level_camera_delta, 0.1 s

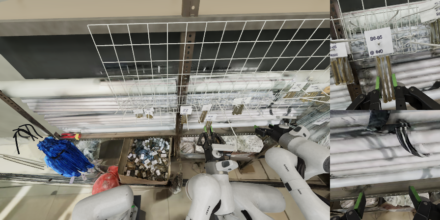R 588 674 449, -3 54 84, 100 -3 5, 88. L 214 571 367, 0 -12 99, 100 0 0, 25. Camera 1370, -1 75 66, 100 1 0

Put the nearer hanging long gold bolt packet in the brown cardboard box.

L501499490500500500475
